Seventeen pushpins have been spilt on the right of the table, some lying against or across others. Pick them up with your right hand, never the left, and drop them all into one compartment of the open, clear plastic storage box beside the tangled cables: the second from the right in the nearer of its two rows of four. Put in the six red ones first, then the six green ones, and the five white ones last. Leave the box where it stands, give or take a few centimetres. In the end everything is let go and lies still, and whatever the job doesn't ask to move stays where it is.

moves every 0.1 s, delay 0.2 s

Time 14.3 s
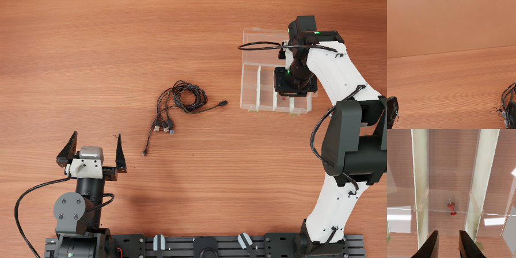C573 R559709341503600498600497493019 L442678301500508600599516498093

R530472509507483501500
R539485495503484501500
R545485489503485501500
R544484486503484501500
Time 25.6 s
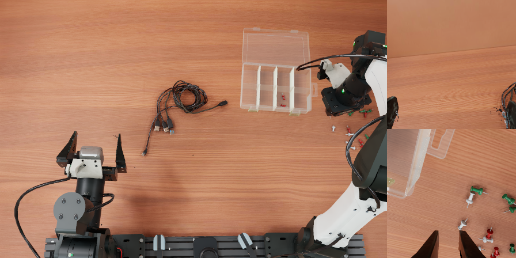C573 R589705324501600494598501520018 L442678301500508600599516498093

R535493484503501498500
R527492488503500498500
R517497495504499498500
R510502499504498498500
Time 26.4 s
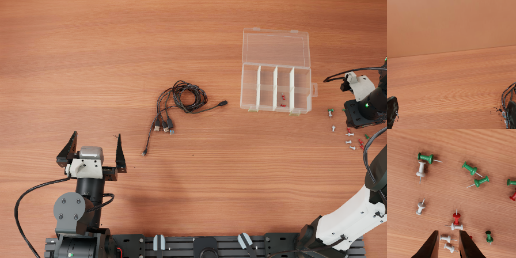C573 R600709320501600496599500517018 L442678301500508600599516498093

R505506499
R505508498
R505509497
R504507496
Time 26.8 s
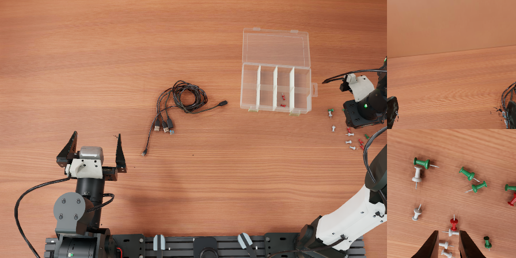C573 R601711321502600498599498517018 L442678301500508600599516498093

R504504496
R505502497
R505502497
R505502497
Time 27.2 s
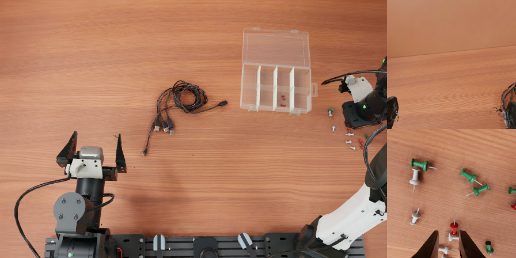C573 R601712320502600498599499517018 L442678301500508600599516498093

R504501497
R502501498
hold
hold
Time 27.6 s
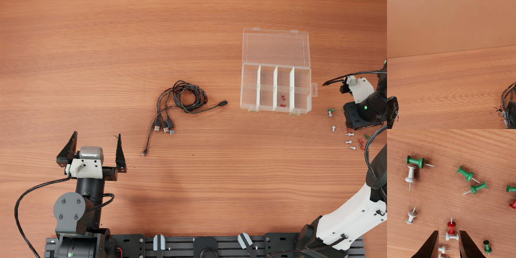C573 R602712320502600498599499517018 L442678301500508600599516498093

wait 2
R502507500
R503513500
R502518498
R500518497
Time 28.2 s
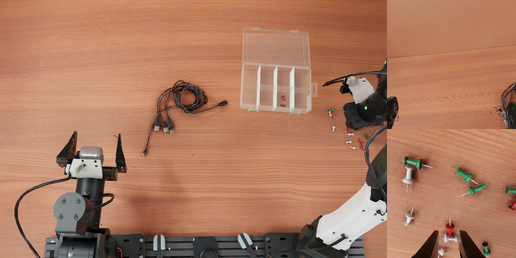C573 R602714320502600499598498517018 L442678301500508600599516498093

R499511498499500501482
R499504499499500500482
R498502499499500501495
R498502499499500501495
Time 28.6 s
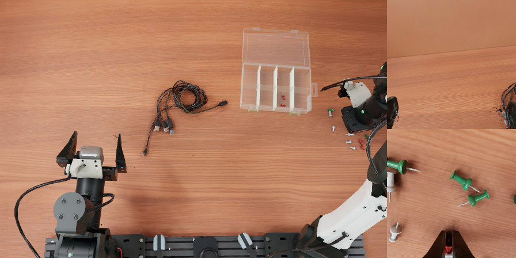C573 R603718320503600498598498517007 L442678301500508600599516498093

R498502499499500501495
R502479508
R507456516
R510458522503500499495
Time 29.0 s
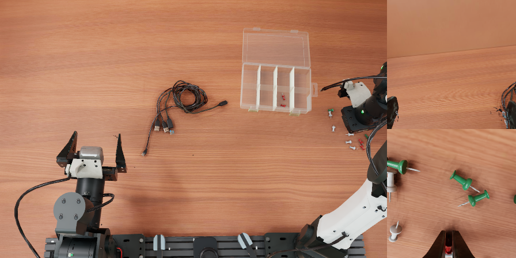C573 R603718319502600496598499517007 L442678301500508600599516498093

R511470524508500497495
R504486511504500498495
R502489507503500499495
R502488508503500499495
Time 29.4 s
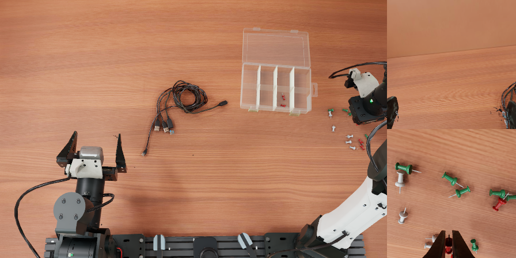C573 R604711323501600495598500517007 L442678301500508600599516498093

R502489508503500499495
R503490508503500499495
R501493505
R500495503
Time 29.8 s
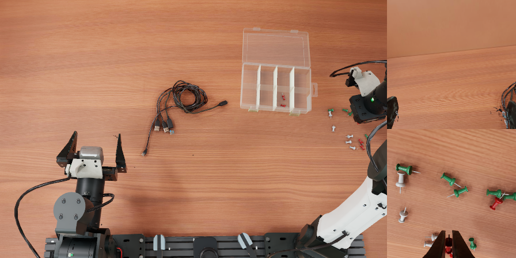C573 R605709323502600496598499517007 L442678301500508600599516498093

R499496502
R500496502
R500497501
R499498501
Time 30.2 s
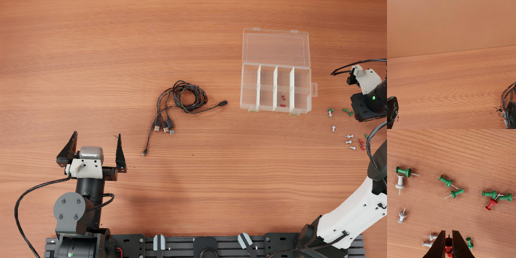C573 R605708324502600497598499517007 L442678301500508600599516498093

R499498500
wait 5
R486494499
R471490499501498500495
R463488497
R455493495498498501495
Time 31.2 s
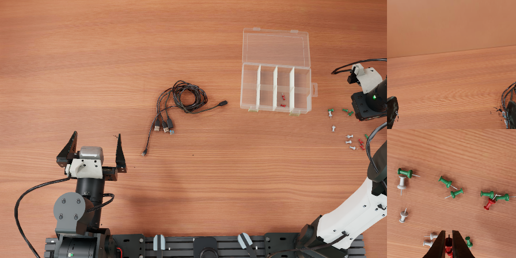C573 R603706325503600499598497518007 L442678301500508600599516498093

R455499493497499501495
R457503492496500501495
R458505494496500501495
R457506497497500501495
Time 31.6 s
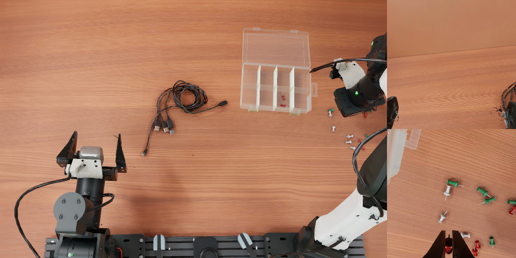C573 R589701326503600501597497523007 L442678301500508600599516498093

R458507497497501500495
R459507500497501500495
R460507504497501500495
R463507507497501500495
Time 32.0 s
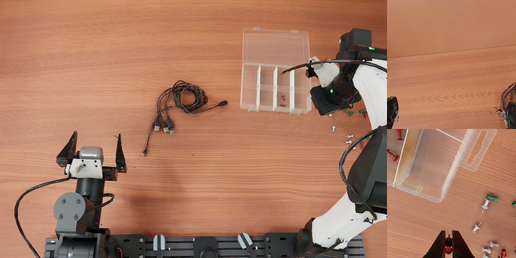C573 R576701327503600501596497527007 L442678301500508600599516498093

R467507517497501500495
R470509527497501500495
R473514529497501500495
R481522523496500499495
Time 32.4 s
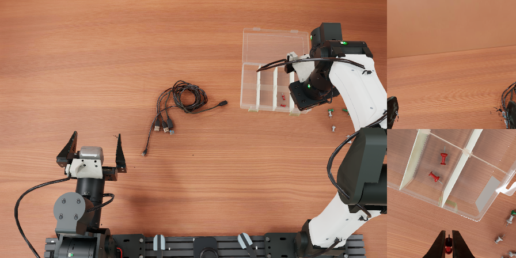C573 R563699333503600502596497529007 L442678301500508600599516498093

R489526519496499499495
R495533511496499499495
R498539504496500499495
R498532501496500499514
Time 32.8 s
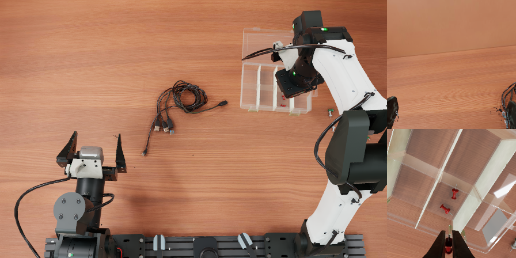C573 R558702339502600501595497530007 L442678301500508600599516498093

R498528493494500499510
R499525491493500499506
R498523491494500499500
R498523491494500499500
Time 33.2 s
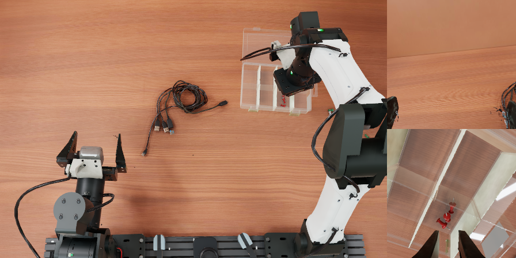C573 R558706342502600503595497530016 L442678301500508600599516498093

R498523491494500499500
R499519492495500499500
R502490502497499499500
R505461511499498499500
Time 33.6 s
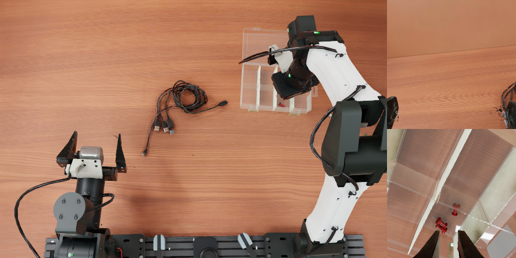C573 R558710340502600499595498531016 L442678301500508600599516498093

R516460508503497500500
R527472502507497500500
R535484485504496500500
R541483477504496500500
